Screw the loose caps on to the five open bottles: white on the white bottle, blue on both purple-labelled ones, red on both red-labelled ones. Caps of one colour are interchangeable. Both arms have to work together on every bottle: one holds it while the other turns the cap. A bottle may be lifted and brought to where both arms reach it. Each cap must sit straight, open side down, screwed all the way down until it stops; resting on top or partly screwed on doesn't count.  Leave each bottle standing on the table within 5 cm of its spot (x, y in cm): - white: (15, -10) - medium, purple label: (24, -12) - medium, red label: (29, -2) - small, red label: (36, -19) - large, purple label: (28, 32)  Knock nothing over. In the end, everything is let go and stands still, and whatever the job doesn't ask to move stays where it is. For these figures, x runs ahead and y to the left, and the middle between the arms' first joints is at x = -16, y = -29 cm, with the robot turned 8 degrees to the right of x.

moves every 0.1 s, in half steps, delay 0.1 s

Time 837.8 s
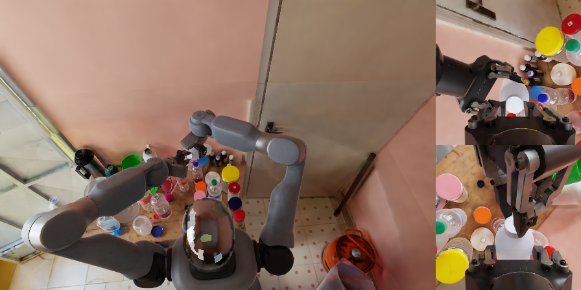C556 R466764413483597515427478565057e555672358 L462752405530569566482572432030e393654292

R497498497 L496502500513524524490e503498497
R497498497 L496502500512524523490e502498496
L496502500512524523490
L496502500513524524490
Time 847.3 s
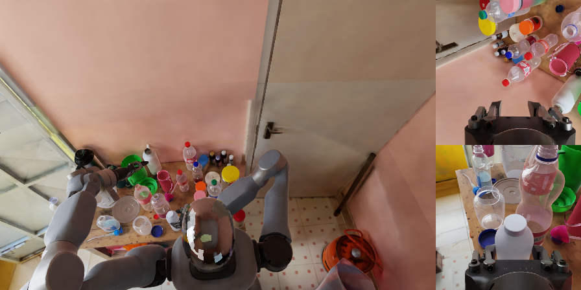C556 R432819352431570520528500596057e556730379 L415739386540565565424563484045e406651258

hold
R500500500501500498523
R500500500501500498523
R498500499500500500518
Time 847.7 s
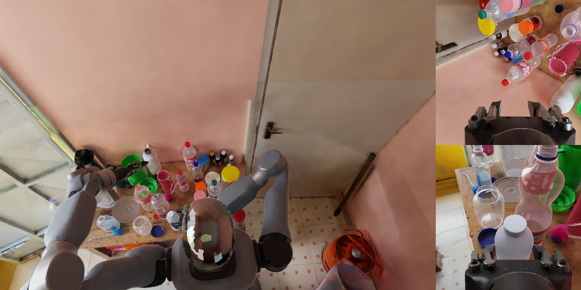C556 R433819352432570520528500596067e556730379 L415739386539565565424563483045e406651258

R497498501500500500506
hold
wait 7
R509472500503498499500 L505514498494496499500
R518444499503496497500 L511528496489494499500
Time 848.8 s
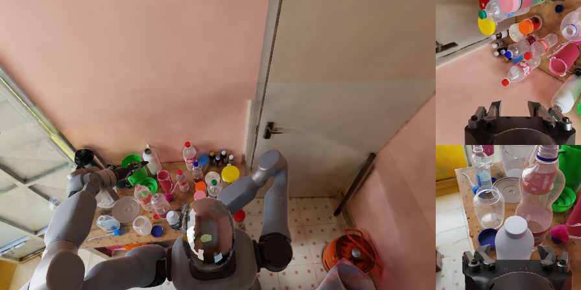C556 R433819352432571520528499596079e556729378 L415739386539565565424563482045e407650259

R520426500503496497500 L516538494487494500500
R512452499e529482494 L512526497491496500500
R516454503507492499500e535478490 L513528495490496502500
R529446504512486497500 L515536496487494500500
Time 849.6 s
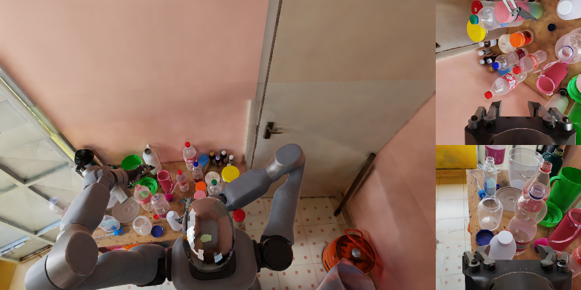C556 R442797354433572520512483598079e568710373 L420753386533576556427558464045e412646269

R536478523527476493500e528426467 L525558489478492501500e491498540
R537480521527476493500e526420463 L522558490478492501500e473506536
R537476526527478493500 L527554493480490500500
R537478521527476493500 L525554494480490500500
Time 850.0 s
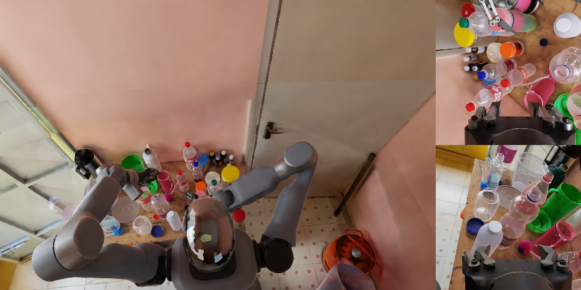C556 R449792359433571523493463593079e575696367 L424764384528584546430551450045e412645279

R536478523527476493500 L524558491479492502500e478508549
R536478523526478492500e525440454 L521556492479492502500e459514545
R534476522527478495500e522440451 L527552493481490498500
R536474523529476494500 L525552494480490500500
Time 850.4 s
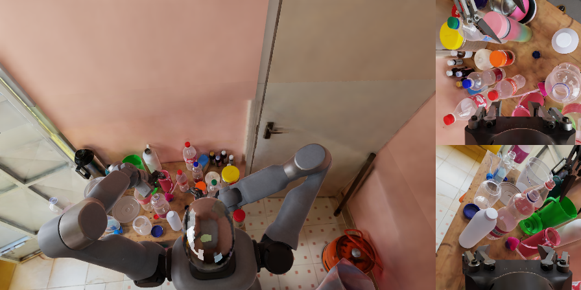C556 R456788363432569525475447581079e581686359 L429776383525590536434543438045e411646290

R537474521527478493500 L521554492479492502500e484514563
R535470520528478495500 L520554494479492502500e472522562
R536470518528478495500 L527554495478490499500
R537472519527478495500 L524554496480490500500
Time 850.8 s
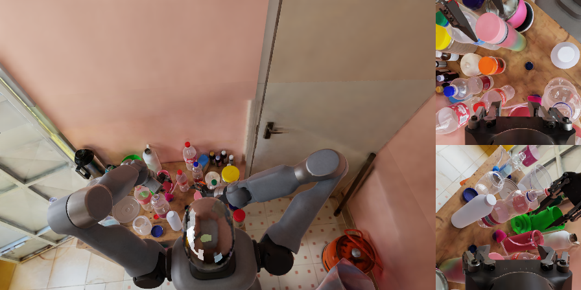C556 R464781368430566528458431559079e589678347 L434789382522595522440531426045e409649305

R536470518528478495500 L522552495479490502500e487528567
R537468519528480497500 L522552495479490502500e475534563
R536466517528480497500e552504445 L526552496481490498500
R536464518528480497500 L522554495480492500500
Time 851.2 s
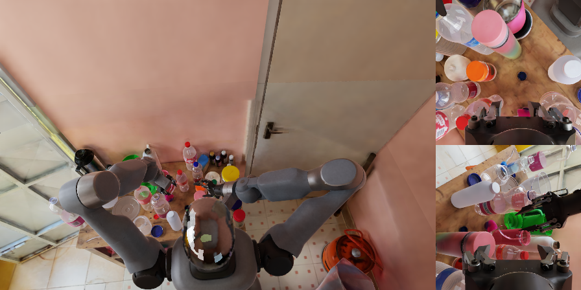C556 R470775372428563530449423538079e596676337 L438798381520597511446520419045e409654317

R535464516528478497500 L520554496482492501500
R536462518529480498500 L521552498485492500500e478546558
R537460519529480498500 L520554496485492500500e469552554
R536460517529480498500 L521554497486492498500
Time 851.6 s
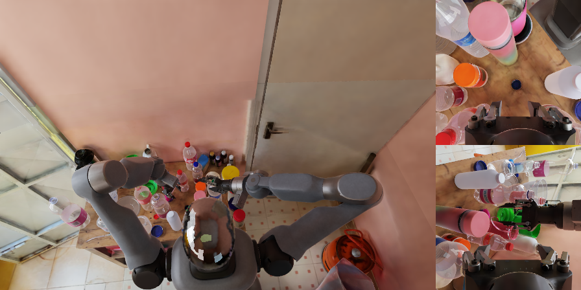C556 R477768375424558530443419511079e607678325 L441810380519598500451509413045e409661330

R537458521529480498500 L518554495487494500500
R536458518529480498500 L512556497490496502500
R537458521530480501500e549558450 L512556497493498501500e477552540
R536458518530480501500e547566455 L512556497e466556535
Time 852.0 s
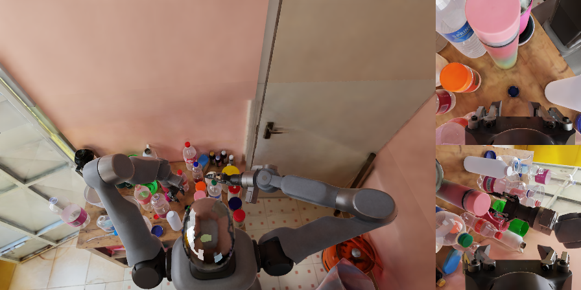C556 R485760379420552530441421483079e616685314 L444821379518598493454502411045e408670341

R537456519529480500500 L513556495497498497500
R532458517527482499500 L511550496
R527466517522486501500 L505542498
R521474512517488501500 L507534499
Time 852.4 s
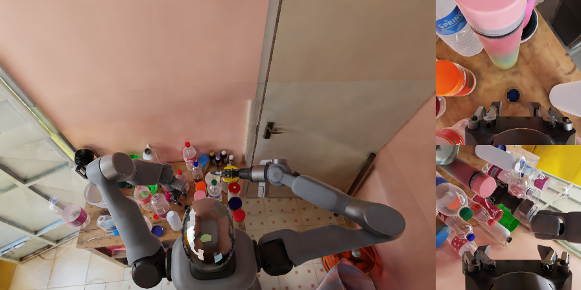C556 R491751382416547528445427459079e623697306 L446832378519598491455501410045e405680347

R514486508509494500500 L504518500e483524508
R511490505509494500500 L504514500e479522503
R512488503509492500500 L504516500
R513488506508494502500 L505518498
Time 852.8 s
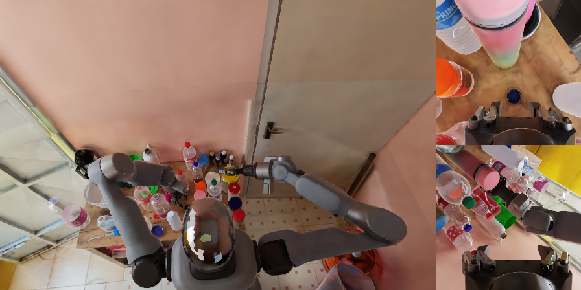C556 R494748383415545527448431449079e625701304 L446837378519598491455501411045e403684350

R510490507509496500500 L503514499
R507492503504496500500e498488495 L504510500
R508492502504494500500e496482494 L504510500
R511494505507496499500 L504512502e489516504
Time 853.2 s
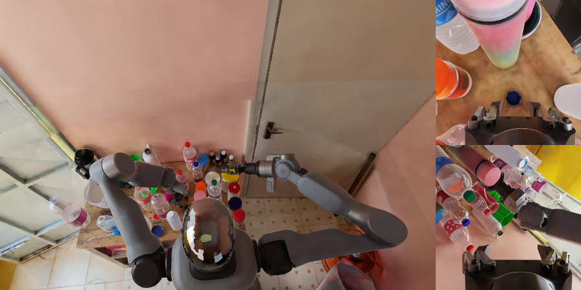C556 R496745384414543526450434444079e626703303 L447840378519598491455501411045e403687351

R509496504507496499500 L502512501e488516503
R504498500e497492497 L503504499
Re496488498
hold
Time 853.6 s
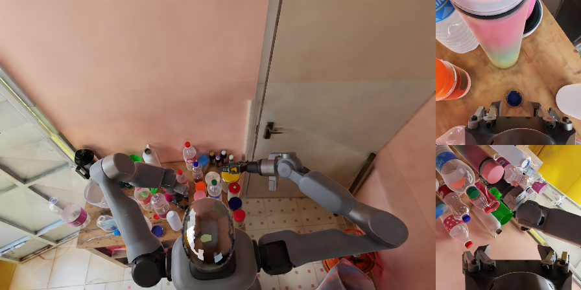C556 R497744385413542526451436440079e625702302 L447842378519598491455501411045e402689352

hold
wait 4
L503514499
L503524497
L504528495
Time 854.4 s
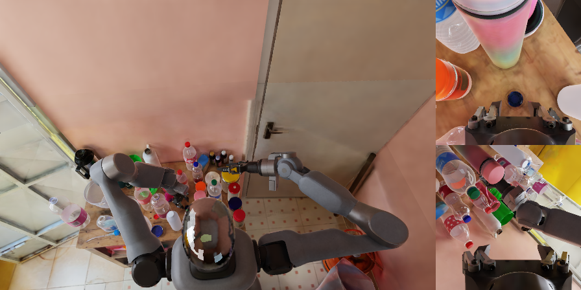C556 R498745385413543526451436440079e625701302 L447843378519598491456501410045e402690352

L503522499
L504518500
L504516500
L503516499e491520505
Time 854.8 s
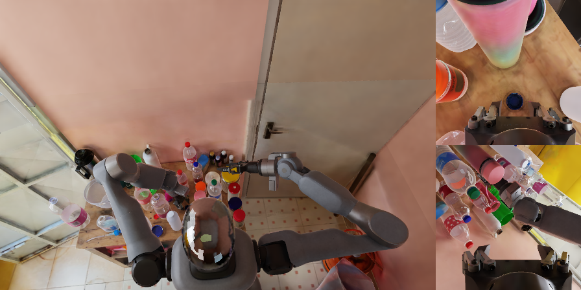C556 R498745385413543526451436440079e625701302 L448847377519598491456501410045e402693354

L501518498e489522504
L501516498
L503508499
hold
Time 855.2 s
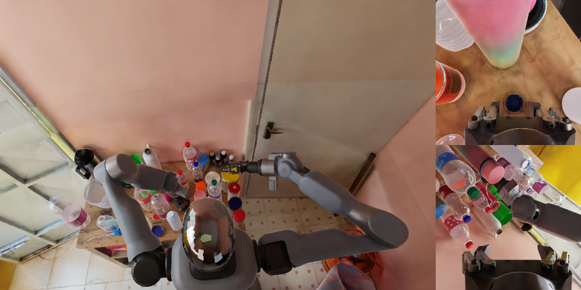C556 R498745385413543526451436440079e625701302 L448850377519598491455501410045e401696355

hold
hold
L502502501498500499467
L500502500498500499467
L500502500500500500477
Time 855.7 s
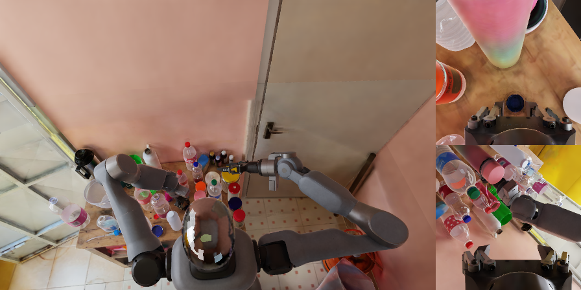C556 R498745385413543526451436440079e625701302 L448850377520598491456501410033e401696355

L501500498500500500484
L499500497499500502484
L499500497499500502484
hold
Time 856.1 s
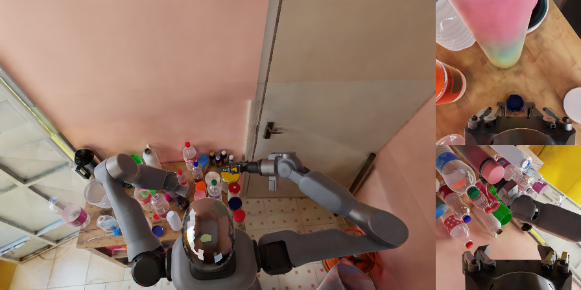C556 R498745385413543526451436440079e625701302 L448850377519598491456500410029e401696355

hold
hold
hold
hold
R486500498494496504461 L497470503
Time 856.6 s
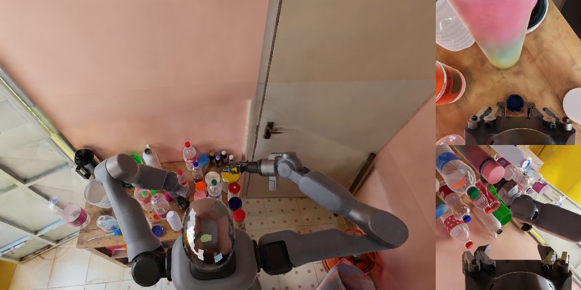C556 R498745385413543526451436440079e625701303 L448850377519598491456500410029e401695355

R472502498489492510461 L494440504
R471506500487492509472 L495426511
R486508502491496505490 L498456505
R484504501493496506500 L497456503e479476473
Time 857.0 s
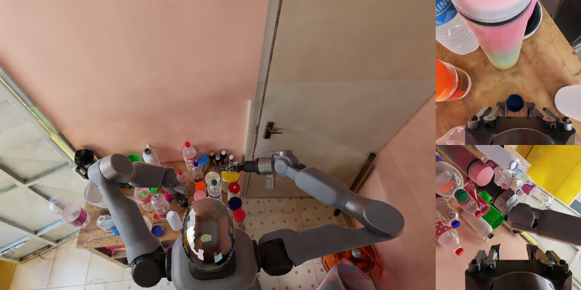C556 R493745384410539519458430442042e622695308 L447840378518598491455500410029e400688350

R474504499490492508500e474462538 L495440502499498497490e474466462
R470506499487492509500e469460548 L497424512
R483506503493496506500 L498454508
R484506501493494506500 L498454505502498495490
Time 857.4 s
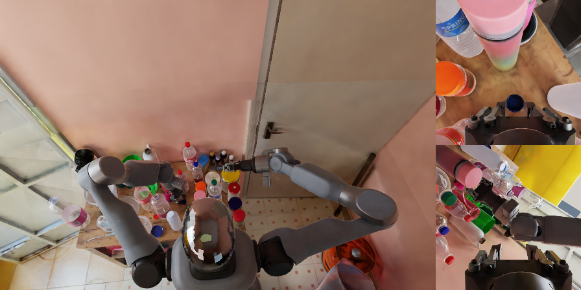C556 R488745384407534512465424445040e618689315 L446829378519598490456500410029e396681343

R476504500490492508500 L496438500501496489490
R471506502486492511500 L492426507503494488490
R481504502492496507500 L494456504501496494490
R481506502493496506500 L494456504501494487490e456498456
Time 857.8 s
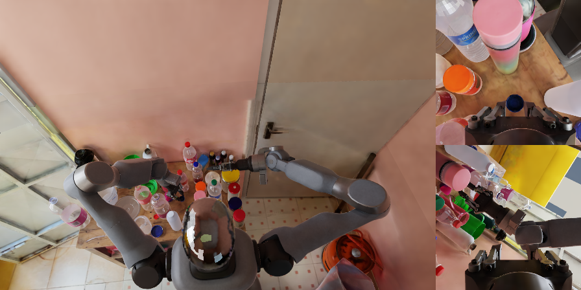C556 R483746383404529505473418449040e614687323 L445817378525596491459502409029e390677334

R471502500489492510500 L490440502500490480490e438502434
R470506499487490509500 L490432507503488479490
R464506501486490511500 L489432504503486475490
R458506501483488514500 L487430500503484470490
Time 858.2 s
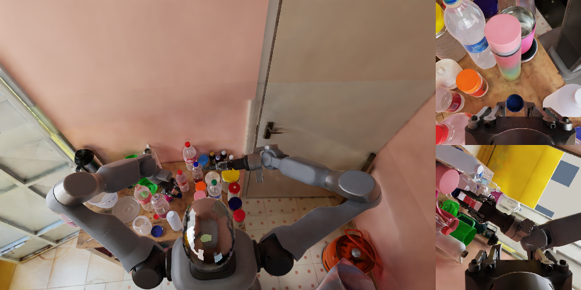C556 R478746383402522497482413454040e609687331 L443805378538592493466507406029e380677323

R473508501490492508500 L489458504502488481490
R473508501489492510500 L491458505502488481490
R461502500484488515500 L488442501502486472490
R453510501482486516500 L483434503502482468490e438552414
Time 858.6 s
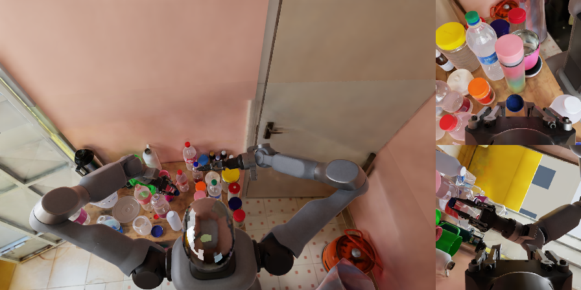C556 R471746382402512487494408462040e602689342 L441794377554584498477512404029e370681310

R453506501482486516500 L485432504502480468490e442558414
R456510500480488515500 L484432506503480469490
R453508501482488516500 L484432506503482469490
R453508501482486516500 L483432503503482469490
